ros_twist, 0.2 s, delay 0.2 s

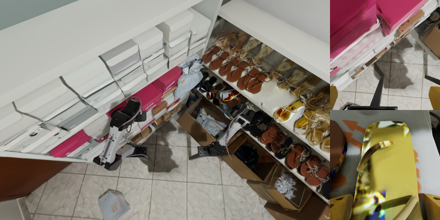R 390 -708 105, 34 -76 -55, -91 -42 1, 70. L 200 253 480, 48 2 -88, 0 -100 -2, 94. Camera -121 64 1276, 41 0 -91, -1 -100 0

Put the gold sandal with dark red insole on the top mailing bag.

right_twist: {linear: {x: 0.003, y: -0.003, z: -0.001}, angular: {x: 0.02, y: 0.01, z: -0.02}}
right_gripper: {position: 0.029}
left_twist: {linear: {x: 0.000, y: 0.000, z: 0.000}, angular: {x: 0.00, y: 0.00, z: 0.00}}
left_gripper: {position: 0.094}
